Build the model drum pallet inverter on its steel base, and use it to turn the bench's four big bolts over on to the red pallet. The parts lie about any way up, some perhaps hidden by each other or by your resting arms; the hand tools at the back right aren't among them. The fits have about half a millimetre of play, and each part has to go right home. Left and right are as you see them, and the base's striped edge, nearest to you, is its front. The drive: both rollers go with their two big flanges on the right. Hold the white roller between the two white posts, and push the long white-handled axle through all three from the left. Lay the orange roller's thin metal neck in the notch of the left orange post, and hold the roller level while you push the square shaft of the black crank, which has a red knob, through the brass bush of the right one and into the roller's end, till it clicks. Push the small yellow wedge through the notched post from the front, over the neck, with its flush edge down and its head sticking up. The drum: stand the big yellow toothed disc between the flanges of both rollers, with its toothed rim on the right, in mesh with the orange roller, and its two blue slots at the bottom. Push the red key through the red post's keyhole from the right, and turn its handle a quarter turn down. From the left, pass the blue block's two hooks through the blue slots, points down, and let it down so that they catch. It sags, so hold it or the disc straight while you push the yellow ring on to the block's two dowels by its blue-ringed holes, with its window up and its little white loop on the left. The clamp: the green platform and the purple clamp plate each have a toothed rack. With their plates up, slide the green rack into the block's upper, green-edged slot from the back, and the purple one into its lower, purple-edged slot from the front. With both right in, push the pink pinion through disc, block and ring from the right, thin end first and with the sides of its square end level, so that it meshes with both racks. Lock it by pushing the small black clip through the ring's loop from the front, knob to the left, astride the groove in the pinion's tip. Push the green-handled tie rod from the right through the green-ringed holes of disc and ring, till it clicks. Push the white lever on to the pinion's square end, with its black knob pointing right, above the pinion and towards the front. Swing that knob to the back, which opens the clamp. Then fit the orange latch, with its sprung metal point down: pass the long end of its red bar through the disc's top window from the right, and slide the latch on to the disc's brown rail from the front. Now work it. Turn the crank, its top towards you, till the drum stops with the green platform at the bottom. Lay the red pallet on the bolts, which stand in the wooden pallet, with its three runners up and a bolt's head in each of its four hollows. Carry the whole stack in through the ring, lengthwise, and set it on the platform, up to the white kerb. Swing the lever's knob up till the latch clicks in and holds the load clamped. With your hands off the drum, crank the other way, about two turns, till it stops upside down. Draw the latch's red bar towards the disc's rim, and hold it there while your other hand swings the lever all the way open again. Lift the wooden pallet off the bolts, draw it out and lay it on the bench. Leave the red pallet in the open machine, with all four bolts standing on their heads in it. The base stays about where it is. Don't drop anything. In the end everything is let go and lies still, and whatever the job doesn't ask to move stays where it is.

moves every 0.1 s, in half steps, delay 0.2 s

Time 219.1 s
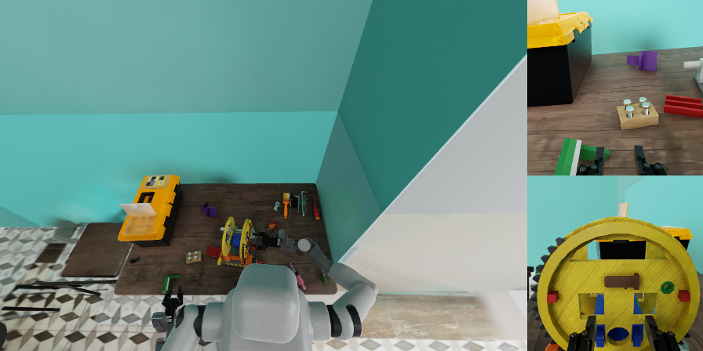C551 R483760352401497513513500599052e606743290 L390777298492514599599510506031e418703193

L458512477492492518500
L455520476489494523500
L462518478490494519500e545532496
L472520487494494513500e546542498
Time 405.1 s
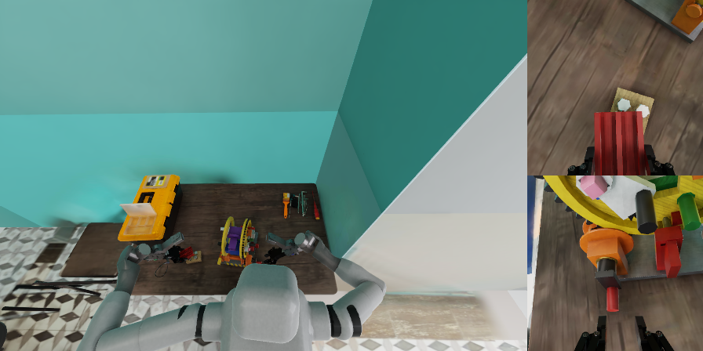C551 R500786334428568491513527596030e612736291 L389782340542587528554501416051e374701244

L499500496
hold
hold
hold
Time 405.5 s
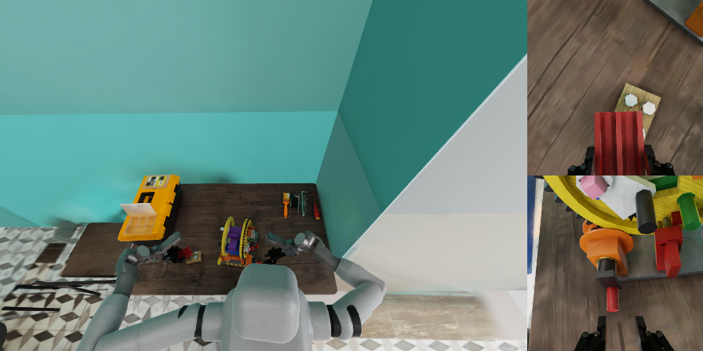C551 R500786334428568491513527596030e612736291 L388782339540587529558500419051e374699243

L510498503502512499490
L518500502502526499490
L522502502500530500490
L522504501498528501490
L520502501499526503490
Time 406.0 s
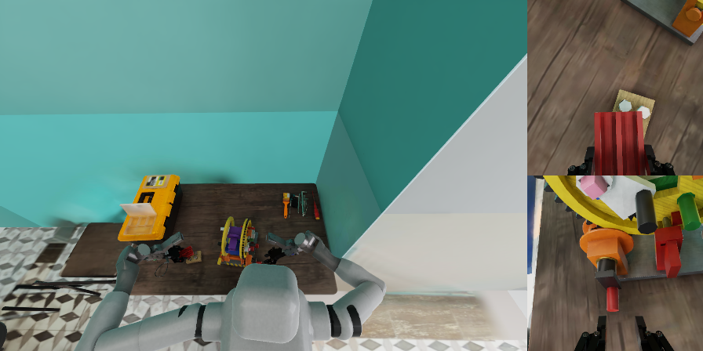C551 R500786334428568491513527596030e612736291 L391781340544586524546501411051e373699246

L515502501501524502490
L515502501500520500490
L513502500500518500490
L513502501500518500490
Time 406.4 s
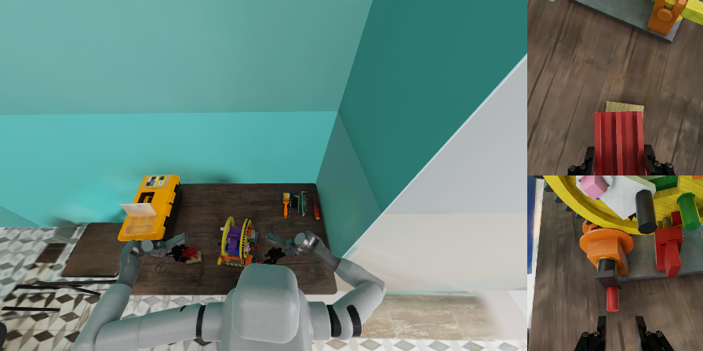C551 R500786334428568491513527596030e612736291 L395781340547587516530501405051e372698251

L513502501498518501490
L508502499498512501490
hold
hold
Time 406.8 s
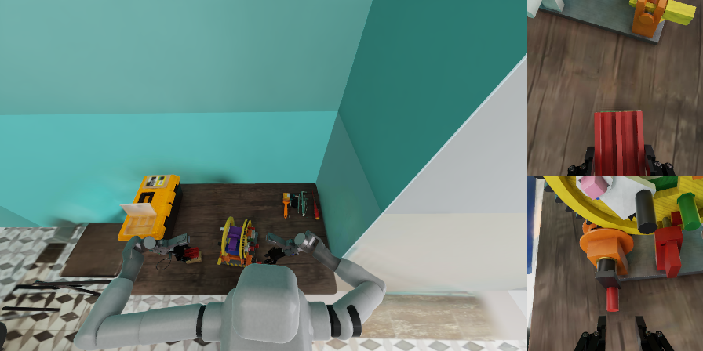C551 R500786334428568491513527596030e612736291 L398781341549587511519501402051e372697255

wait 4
L500506500
L501512502499502498490
L500512500
L498512501
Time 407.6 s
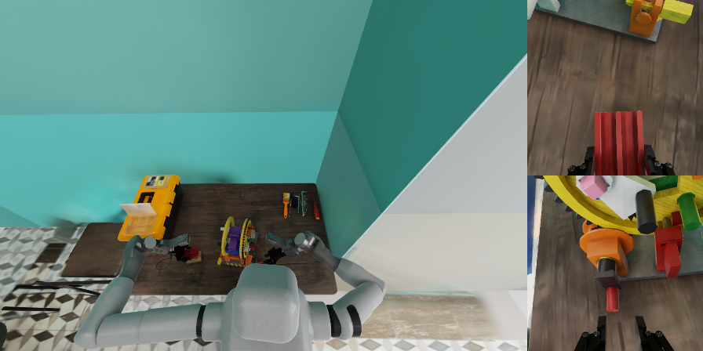C551 R500786334428568491513527596030e612736291 L398782340549586510518501402051e372697256

L500512500
L500510500
L500506500
L501504502
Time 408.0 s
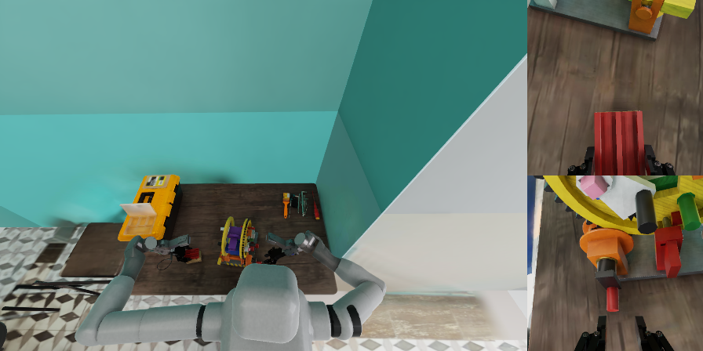C551 R500786334428568491513527596030e612736291 L397784340549586509518500402051e372697257

L501506502
L501506502
L500506500
L500504500
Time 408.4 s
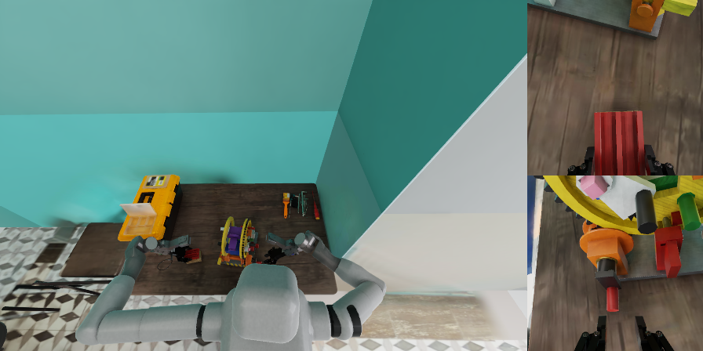C551 R500786334428568491513527596030e612736291 L397786340549586509518500402051e372697258

L502506499
L503506501
L501506502
L501504502
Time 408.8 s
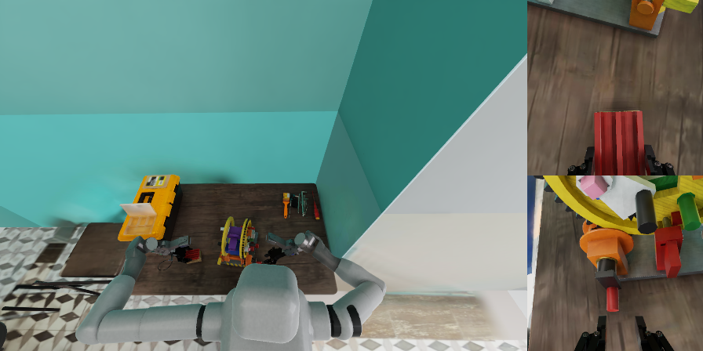C551 R500786334428568491513527596030e612736291 L398787340549586509518500402051e372697258

L500504500
hold
hold
hold
